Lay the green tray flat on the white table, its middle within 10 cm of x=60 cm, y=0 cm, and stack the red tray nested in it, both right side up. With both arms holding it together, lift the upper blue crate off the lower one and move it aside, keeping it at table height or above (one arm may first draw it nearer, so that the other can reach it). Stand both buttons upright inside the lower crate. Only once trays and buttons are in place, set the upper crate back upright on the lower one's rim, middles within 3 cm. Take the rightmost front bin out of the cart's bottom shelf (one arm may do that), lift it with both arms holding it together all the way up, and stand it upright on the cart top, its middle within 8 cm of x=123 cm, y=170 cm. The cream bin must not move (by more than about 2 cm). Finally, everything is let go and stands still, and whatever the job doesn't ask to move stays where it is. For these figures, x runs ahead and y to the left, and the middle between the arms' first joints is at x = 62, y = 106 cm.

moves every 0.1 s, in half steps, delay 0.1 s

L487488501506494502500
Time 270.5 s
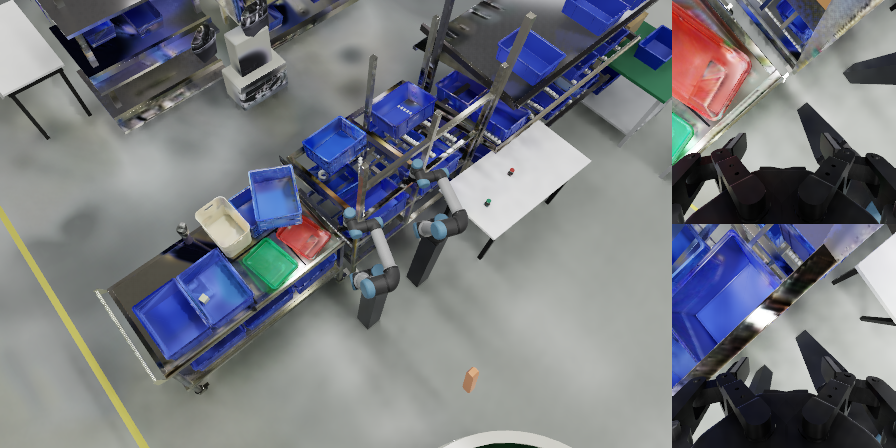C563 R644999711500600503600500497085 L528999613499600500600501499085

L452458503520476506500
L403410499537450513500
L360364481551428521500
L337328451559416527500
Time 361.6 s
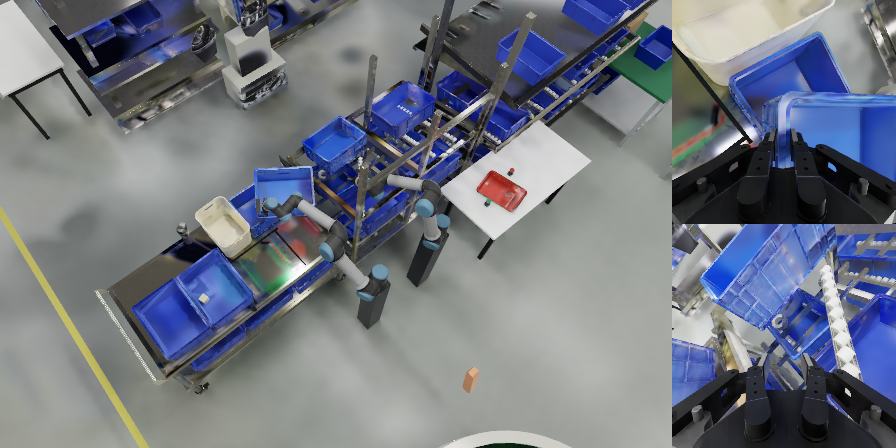C563 R531999724468576556591540497039 L382999661470589534493462592015

R345466507487484505500
R345470500487484505500
R352472492485484507500
R361476486485484507500
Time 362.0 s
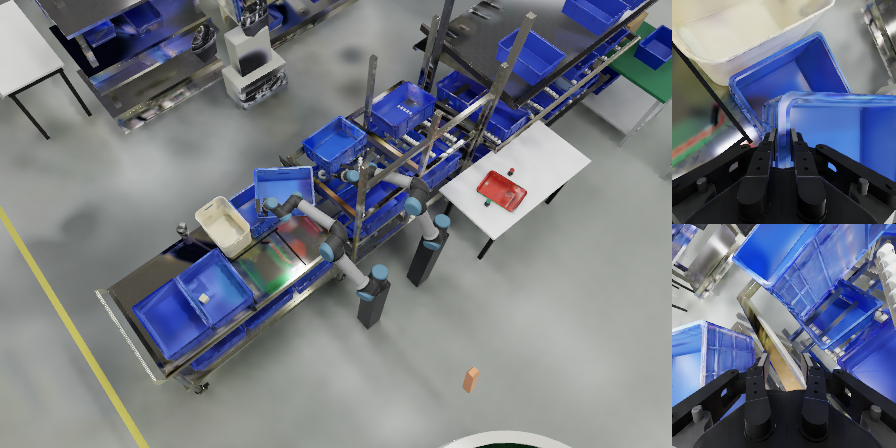C563 R502999725460579546590544503039 L382999661470589534493462592015

R373480483485484507500
R388486479487486505500
R404490477488486504500
R421494477491488503500
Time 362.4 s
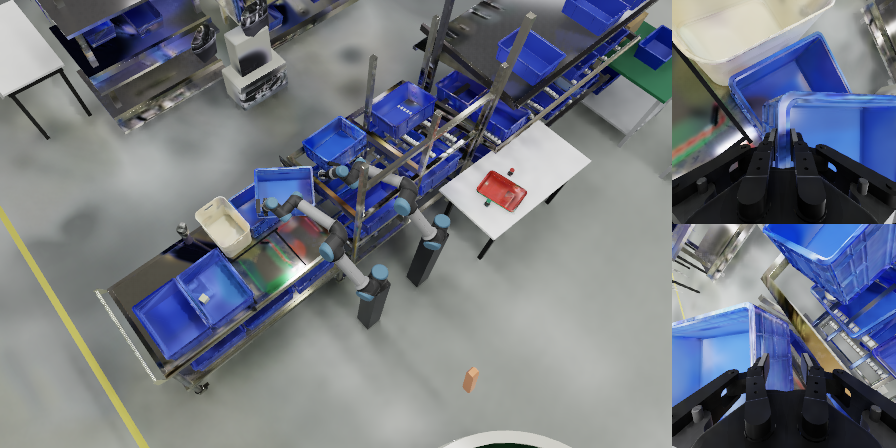C563 R481999721453581535587548507039 L382999661470589534493462592015

R439498480492490502500
R456500482493492503500
R475502487496496502500
R489502495
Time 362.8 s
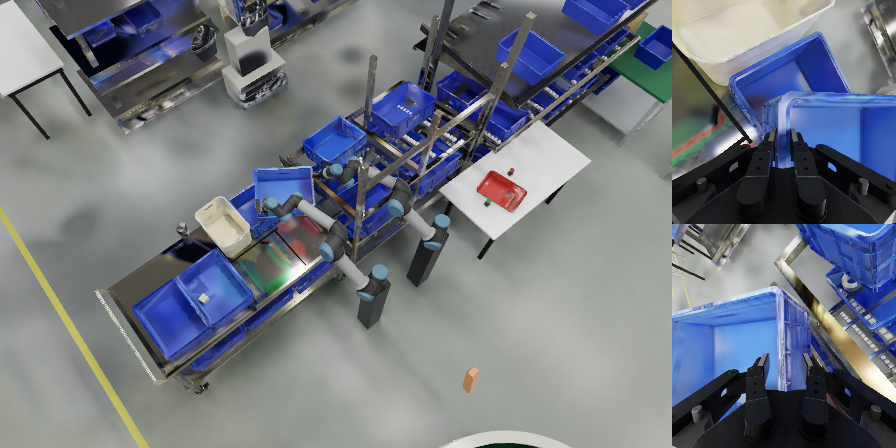C563 R472999718449581529586550509039 L382999661470589534493462592015

R497502498
hold
hold
hold
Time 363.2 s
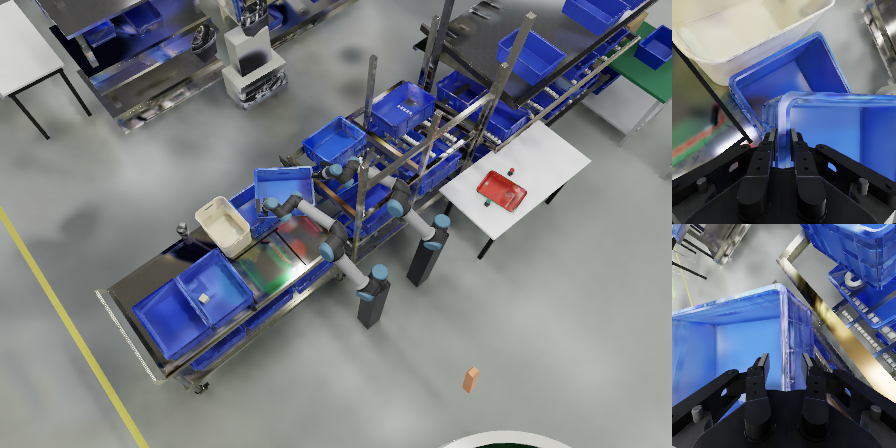C563 R471999718449581529586550509039 L382999661470589534493462592015

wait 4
R494510505
R489518509
R486522513
R488520514
R487520515
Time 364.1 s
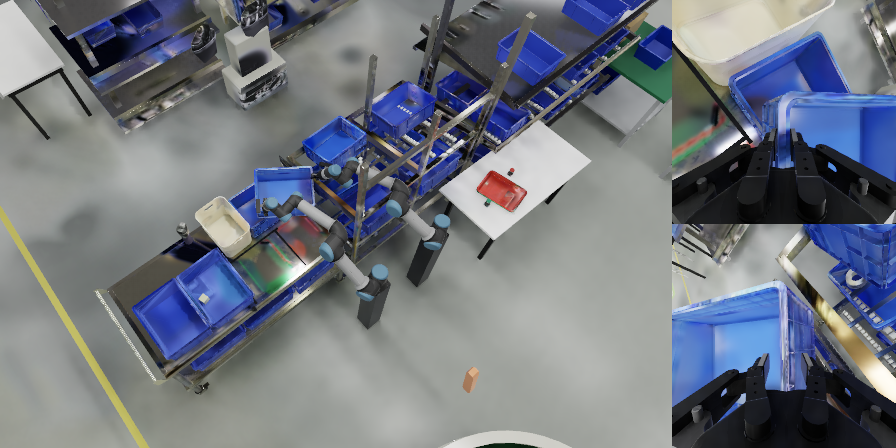C563 R469999719450581529586550509039 L382999661470589534493462592015

R487518515
R490514515
R494512513
R494514513
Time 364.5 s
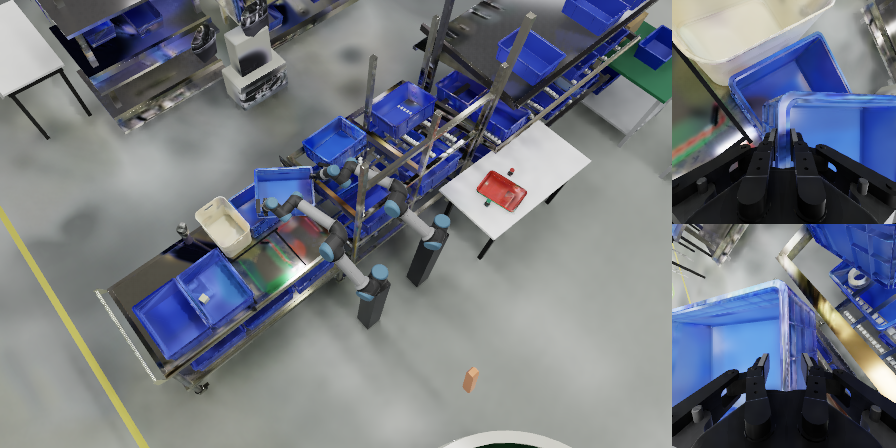C563 R467999721450581529586550510039 L382999661470589534493462592015

R492514512
R492512512
R493510510
R496510509
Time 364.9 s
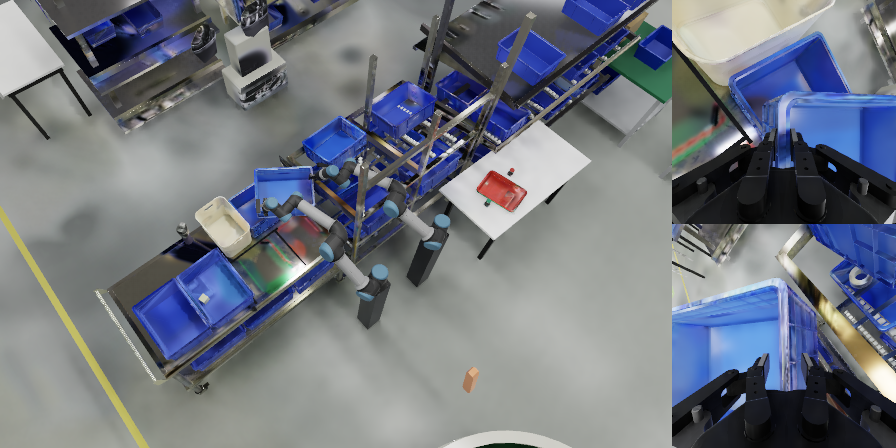C563 R465999722449581529586550510039 L382999661470589534493462592015

R496508509
R496506509
R497506508
R498506506
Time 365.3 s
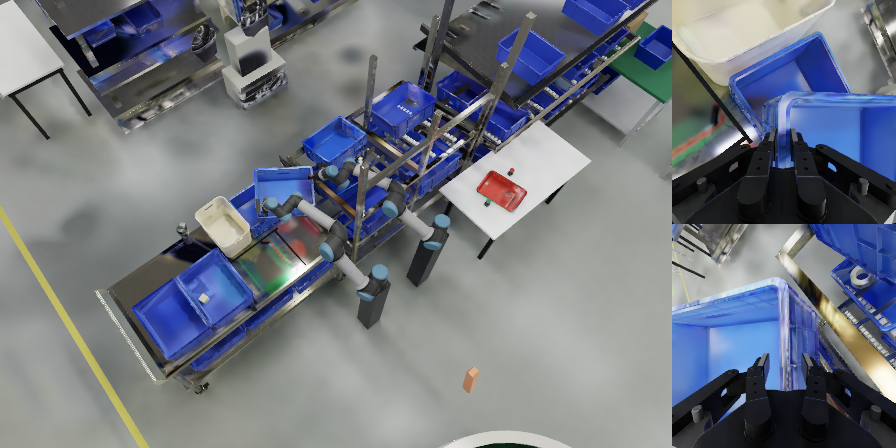C563 R465999722449581529586550510039 L382999661470589534493462592015

R500504507
R500502507
R501502506500500500461
R501502506500500500461
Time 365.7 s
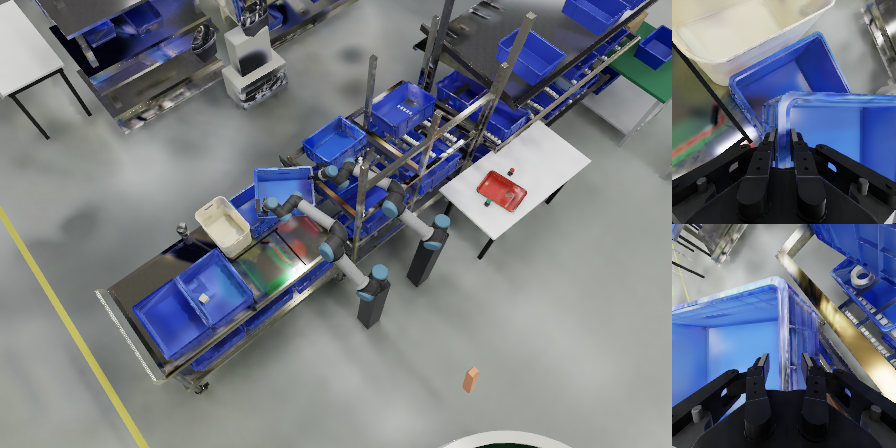C563 R464999722449581529586550510038 L382999661470589534493462592015

R501500506500500500461
R501500503500500500476
R499498502500500500478
R499498502500500500478
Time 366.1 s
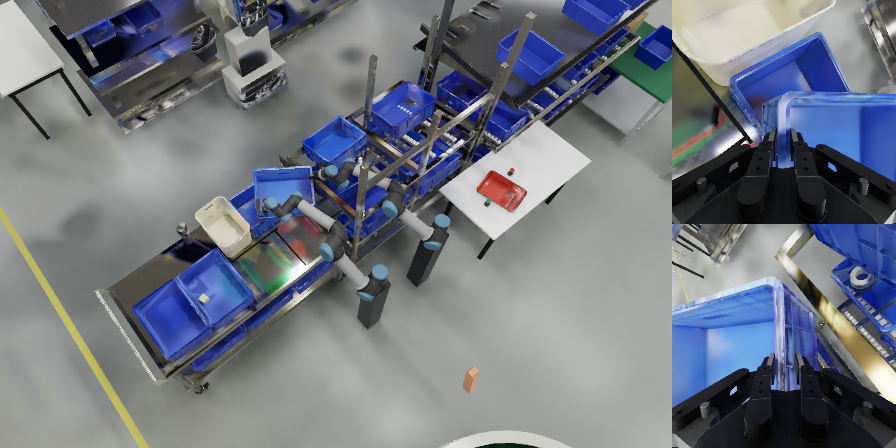C563 R464999723450582529586550510022 L382999661470589534493463592015

R499496502500500500478 L501496503
R500494500 L501494503
R500484500 L501484503
R500476500 L501476503
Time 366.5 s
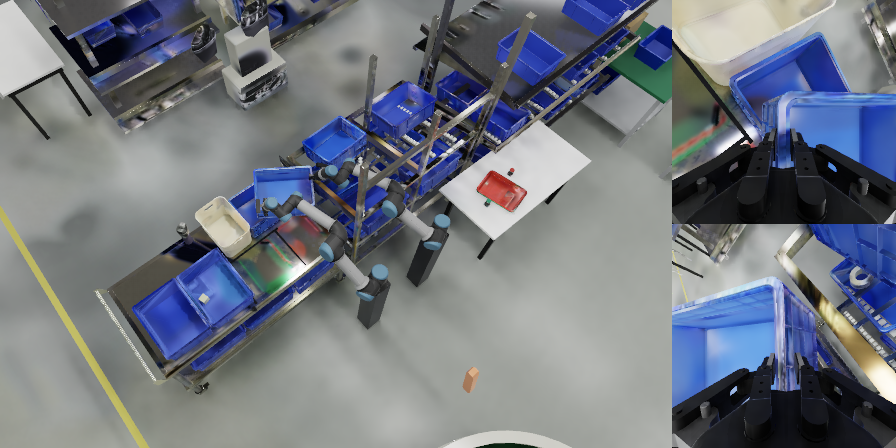C563 R464999723450582529586549510022 L382999660470589533492463593015

R499478502 L499480504
R499488502 L499490504
R499492502 L499496504
R500492500 L499496504
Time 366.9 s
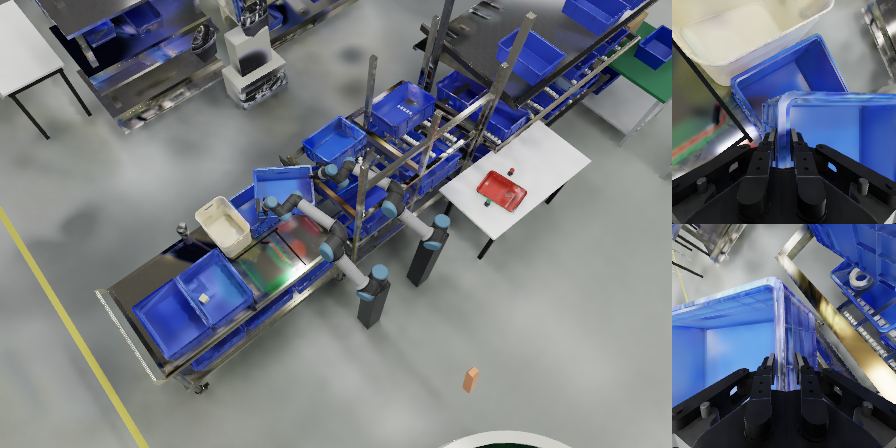C563 R464999723450582529587549510022 L382999660470589533492463593015

R500492500 L499496504
R500492500 L499496504
R498488499 L499496504
R498490499 L499498504
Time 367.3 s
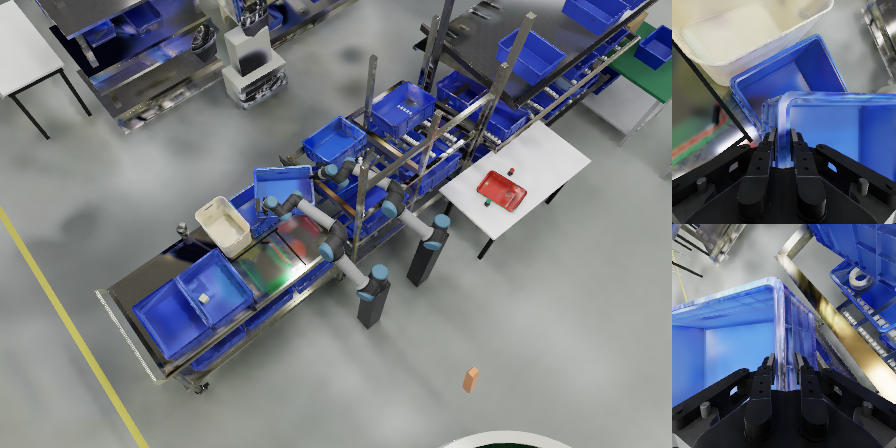C563 R464999723450582529587549510022 L382999660470589533493463593015

R500490500 L499498504
R500490500 L499498504
R498490499 L499498504
R498488499 L498498503
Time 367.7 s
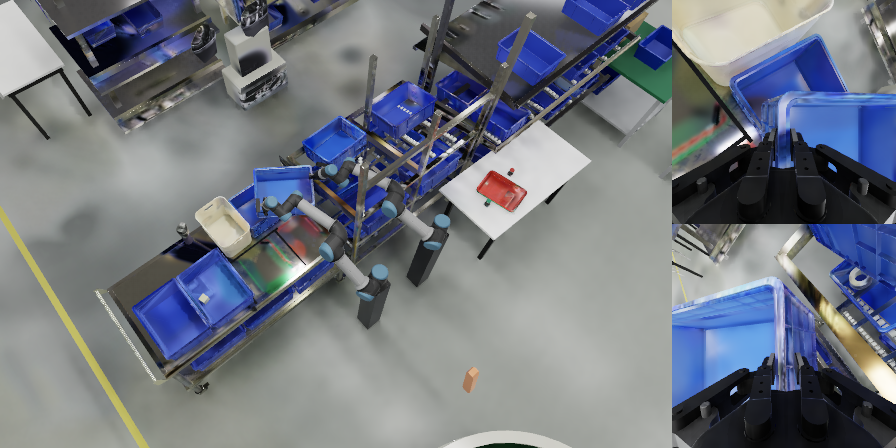C563 R464999723450582529587549510022 L382999660470589533493463593015

R498490499 L498498503
R498490499
R500490500
R500490500
R503478492501498503490 L507486493500498500490
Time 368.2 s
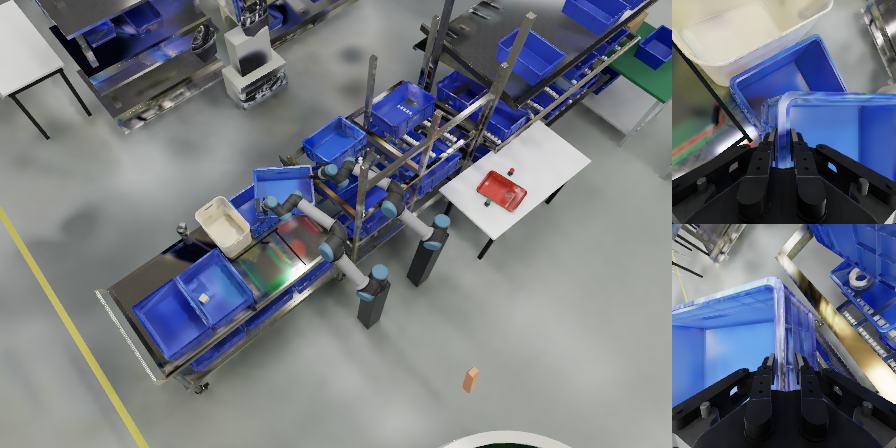C563 R464999723450582529587549510022 L382999661470589534493463593015

R506466487 L514474483
R506468485501494503490 L518474474500496500490
R503476485501494503490 L517484473500494500490
R501484484499492502490 L516490470500492500490
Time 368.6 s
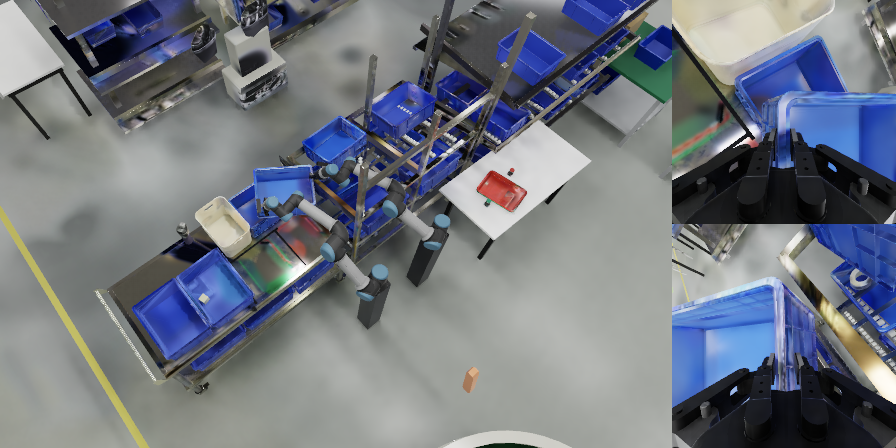C563 R465999721449582527586549512022 L385999657469589533490463592015

R502484487 L513490477
R502484487501494503490 L514490476502496501490
R502484487501494503490 L514490476502496501490
R501484484501494503490 L516490470502494501490
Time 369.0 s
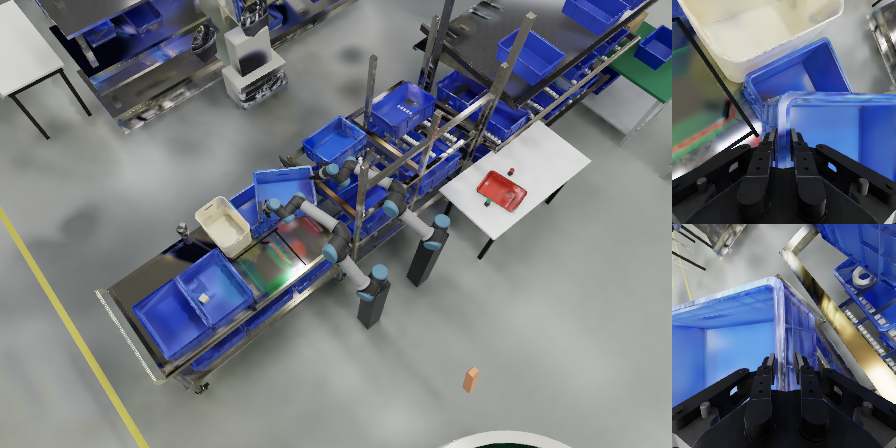C563 R466999720448582525586549515022 L387999653469589532487463592015

R500484486501494503490 L514490473501494503490
R500484486502494501490 L514492473499494502490
R499484484502494501490 L515490471500494500490
R500486483501494503490 L516490470500494500490
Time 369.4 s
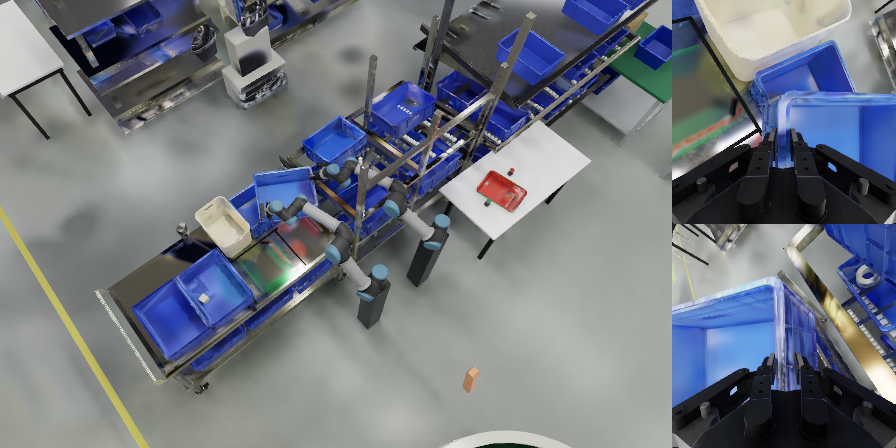C563 R466999718448582524585549518022 L390999648467590530484463592015

R500490483499492502490 L517492468502494501490
R499488487499494502490 L512492479
R499488487502494501490 L512492479502494501490
R499490487501496503490 L513492477502494501490
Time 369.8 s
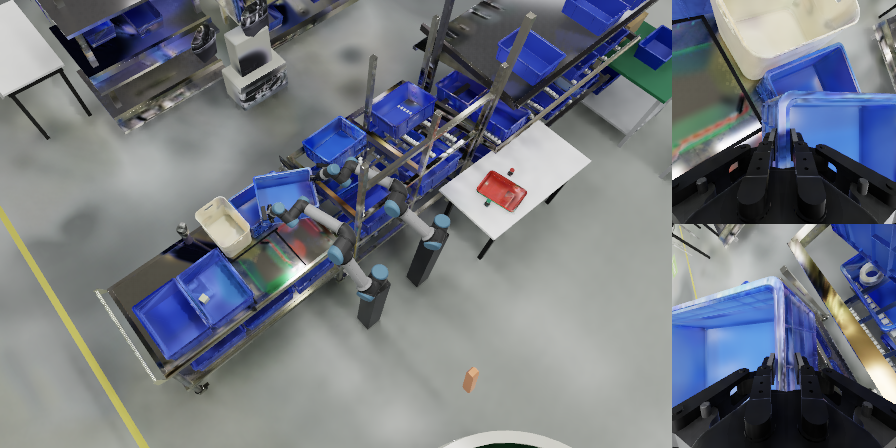C563 R466999716447582522585549520022 L392999644466589529481463591015

R499490484501494503490 L518492471502492501490
R499488484499494502490 L516490470501494503490
R500488486501494503490 L513492477
R499488484501494503490 L513492475500496500490
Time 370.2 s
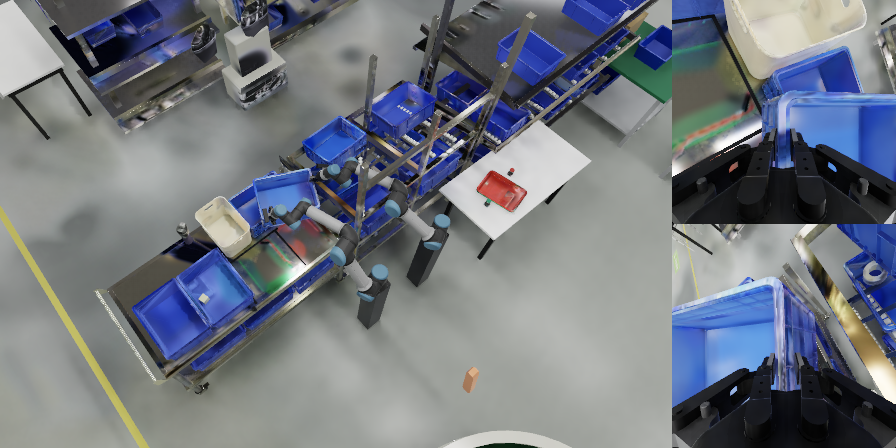C563 R466999714446582520584549523022 L395999639465589528478463590015

R500488483501494503490 L514492473500494500490
R498488482500492500490 L517492468500492500490
R500488483500492500490 L518492471501492503490
R498488482502492501490 L515492471502494501490
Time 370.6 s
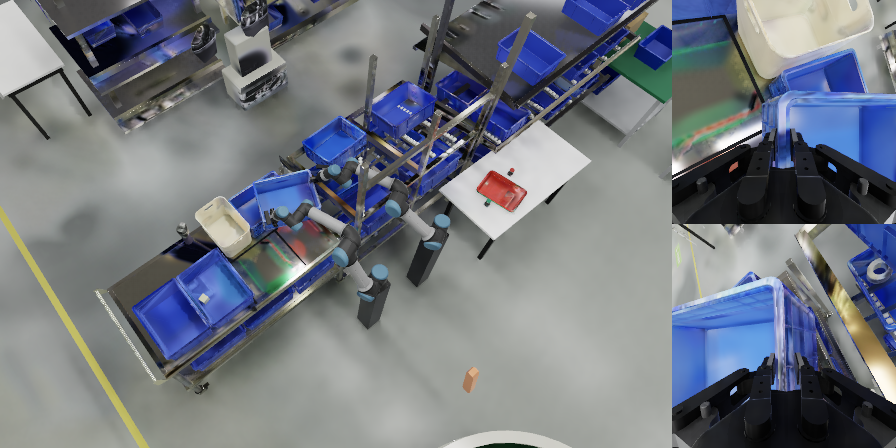C563 R466999713446582518583549526022 L398999635464590527474463589015

R498490482501494503490 L516492470502494501490
R498490482501494503490 L516492470500494500490
R498490482499492502490 L519492469501492503490
R499490480502492501490 L516492470501492503490
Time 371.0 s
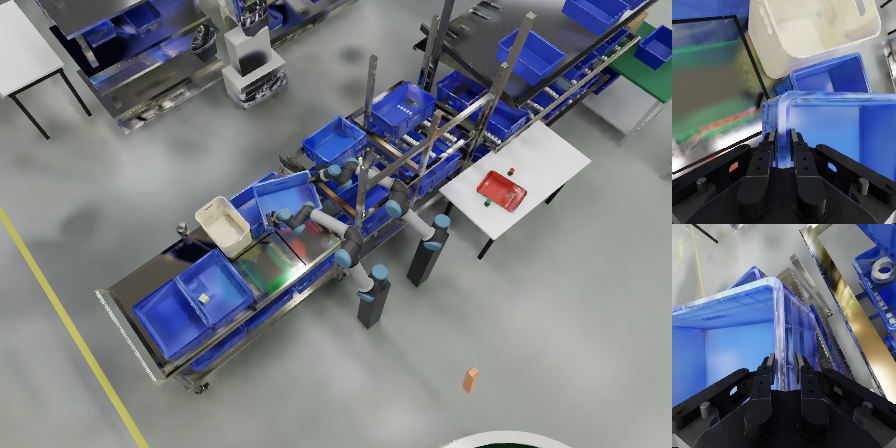C563 R466999710445582516582550530022 L401999630463590525471463588015

R499490480502492501490 L517494468502492501490
R499488484 L513492475
R499488484499494502490 L514492476500494500490
R498488482499494502490 L515492474501494503490
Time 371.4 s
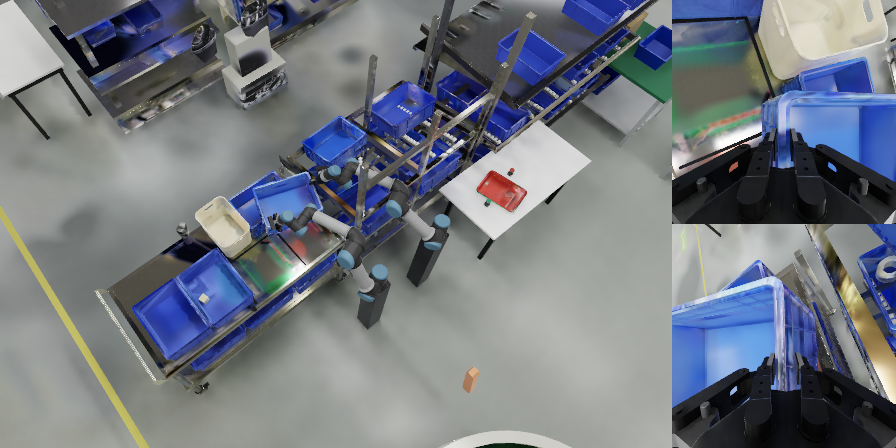C563 R465999708444582514581549533022 L404999625462590524467463587015

R498490482499492502490 L519494469501492503490
R498490482501492503490 L519494469502494501490
R499490480501492503490 L518494471500494500490
R499488480500494500490 L517494473500494500490
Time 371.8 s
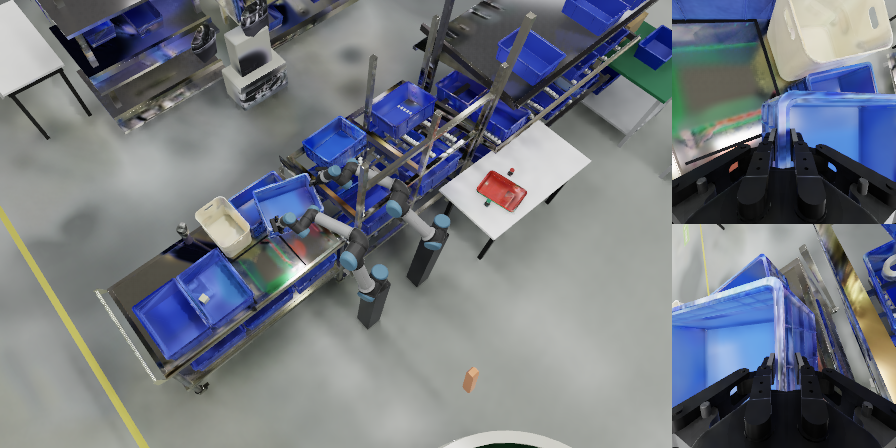C563 R465999705443582511579550536022 L407999620461589522464463586015

R498488482500494500490 L518494471499492502490
R496488481499492502490 L518494471502492501490
R498492479501492503490 L519494469502492501490
R498490479501492503490 L518494471502494501490
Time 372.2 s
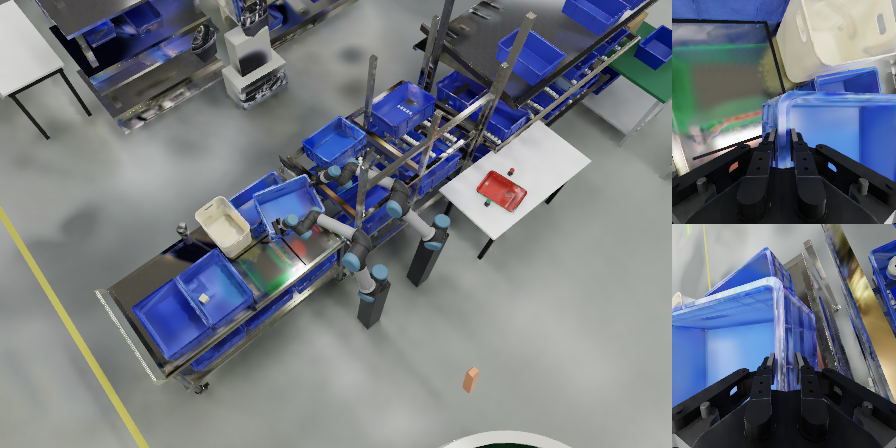C563 R465999703443582508577550539022 L410999615460589521460463584015

R498490479502492501490 L518494471499494502490
R498490479499492502490 L518494471499494502490
R498490482 L514494476500494500490
R497492483499494502490 L514494476502494501490
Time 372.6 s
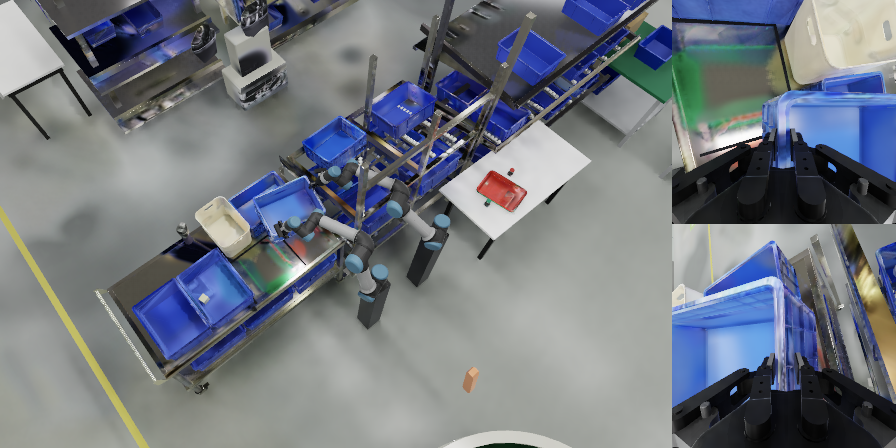C563 R464999700443582506576550542022 L414999611459590519457463582015

R496490481502494501490 L515494474502494501490
R496490478502492501490 L520496470501492503490
R496492478500492500490 L519496469500492500490
R498492479499492502490 L520494470500492500490
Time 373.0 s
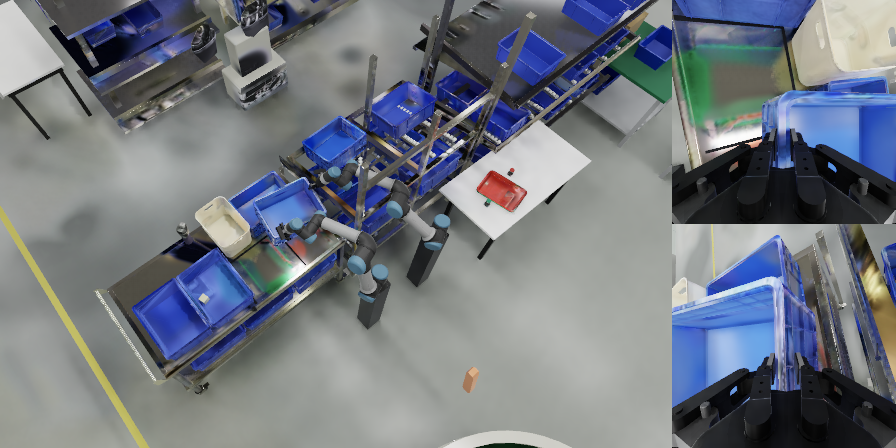C563 R464999698443582504574549546022 L417999606458589517453463580015

R496494478499492502490 L518494471500494500490
R496494481501494503490 L518496474501494503490
R496492481502492501490 L517496473501494503490
R496494481500492500490 L519496472502492501490
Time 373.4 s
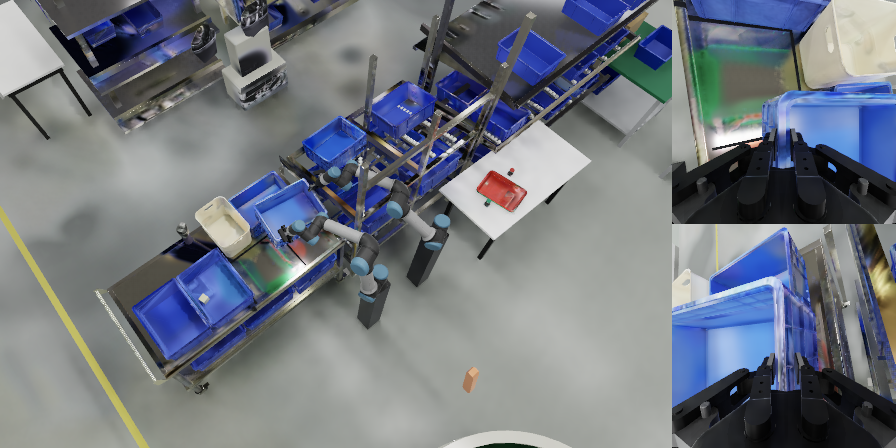C563 R463999695442582502572550549022 L420999602458589516451463579015

R496492478500492500490 L519496469500492500490
R494496477499494502490 L519496469500492500490
R494498477499492502490 L519498469499492502490
R496496478499492502490 L520498470499492502490
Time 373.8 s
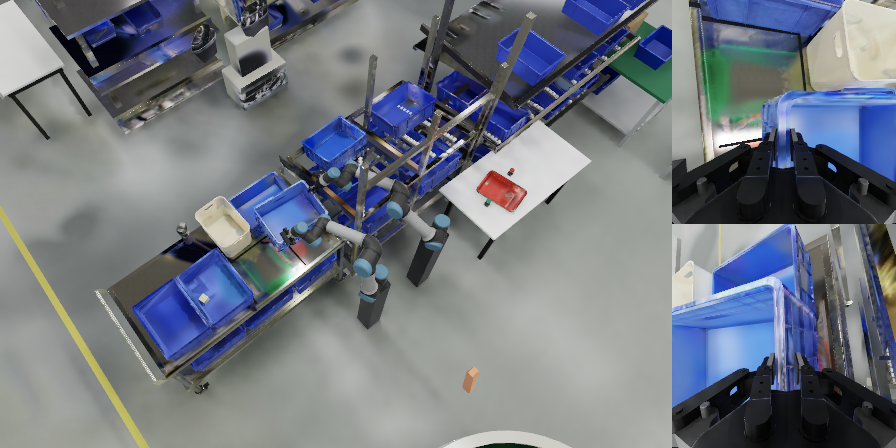C563 R463999692442582499570550551022 L423999597457589514447463576015

R497496483500494500490 L515498479
R495500482500494500490 L515500479500494500490
R496502481500494500490 L514504476500494500490
R494506477499492502490 L520508470502492501490
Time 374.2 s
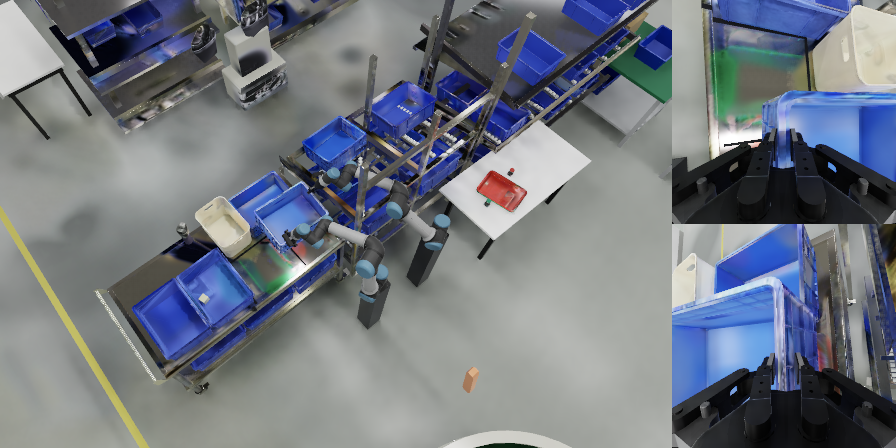C563 R462999690443582497568550554022 L426999593457590512444463574014

R496508478499492502490 L519508472502494501490
R495504479501492503490 L517506475502494501490
R497514483 L511512481
R499522487 L506520487499496502490
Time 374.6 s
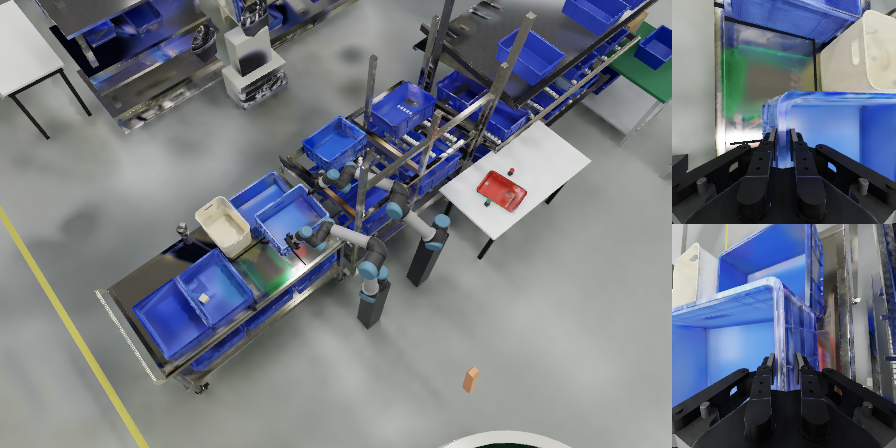C563 R461999687442581495565550557022 L430999589457590511442463572014

R500528490 L504526491
R500526490500498500490 L504526491
R498516492 L503520492
R498518492 L502522494
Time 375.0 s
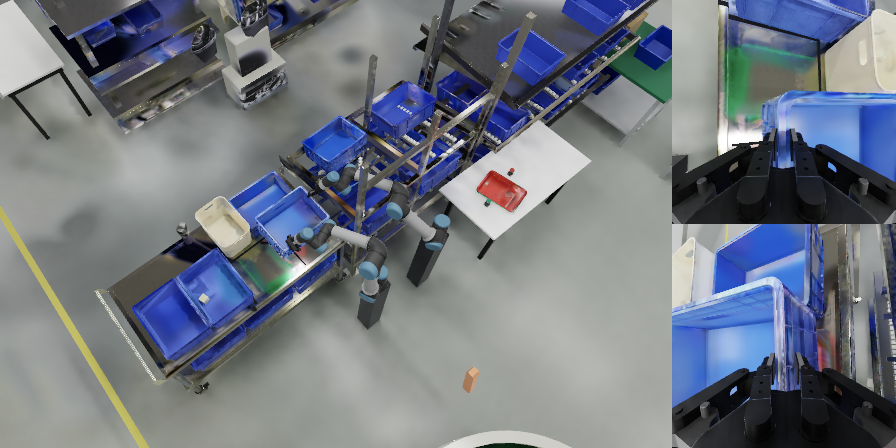C563 R461999687442582495565550557022 L430999588456589510441463572014

R499524494 L499526497
R499532494 L499534497
R499532494 L499534497
R499532494 L499534497
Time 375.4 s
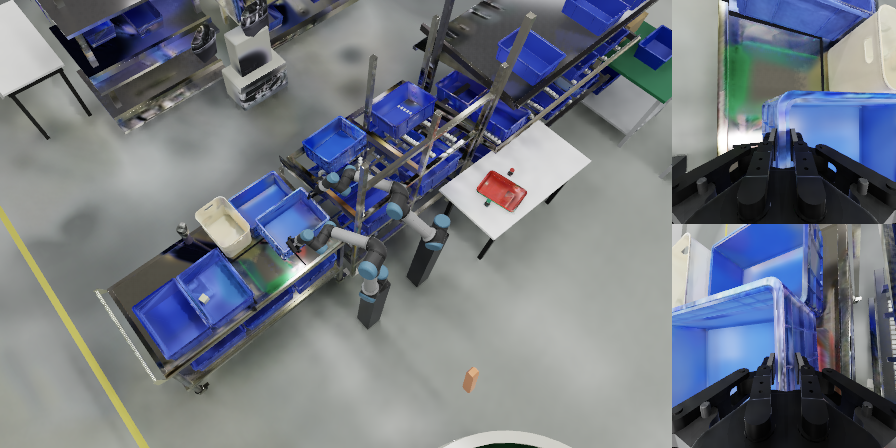C563 R461999687442581495565550557022 L431999588456589510441463572014

R499532494 L499534497
R499534494 L499536497
R499534494 L499536497
R499534494 L499536497
